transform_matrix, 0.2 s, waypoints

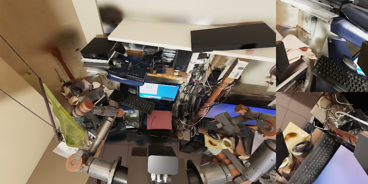R 337 -523 263, 19 21 -96, 87 43 26, 68. L 473 419 544, 94 1 -35, 11 -96 25, 72. Camera -86 77 1183, 63 4 -77, 5 -100 -2
right matrix: -0.465 0.865 0.187 0.337 0.879 0.427 0.211 -0.523 0.102 0.263 -0.959 0.263; gripper: 0.068
left matrix: 0.337 0.105 0.936 0.473 0.271 -0.963 0.011 0.419 0.902 0.250 -0.353 0.544; gripper: 0.072

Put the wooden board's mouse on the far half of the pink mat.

right matrix: -0.410 0.903 0.131 0.292 0.903 0.382 0.195 -0.551 0.126 0.198 -0.972 0.261; gripper: 0.067
left matrix: 0.337 0.105 0.936 0.473 0.270 -0.963 0.010 0.419 0.902 0.250 -0.352 0.543; gripper: 0.071
